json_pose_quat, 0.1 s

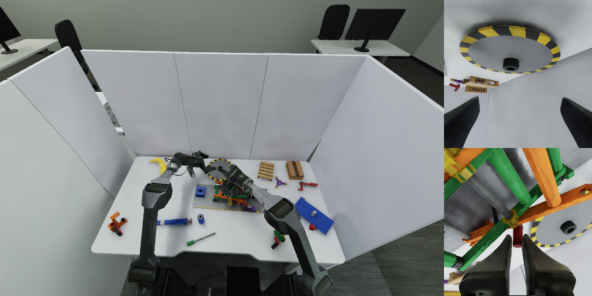R 458 -8 80, 43 0 -90, 52 82 25, 12. L 572 128 97, 41 -71 -57, 86 51 -3, 99. Camera -95 19 944, 68 4 -73, 5 -100 0
{"right": {"position": [0.458, -0.008, 0.080], "rotation": [0.209, 0.293, 0.930, 0.066], "gripper": 0.012}, "left": {"position": [0.572, 0.128, 0.097], "rotation": [0.398, 0.433, 0.772, -0.239], "gripper": 0.099}}

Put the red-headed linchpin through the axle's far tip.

{"right": {"position": [0.457, -0.007, 0.077], "rotation": [0.207, 0.292, 0.931, 0.067], "gripper": 0.000}, "left": {"gripper": 0.100}}
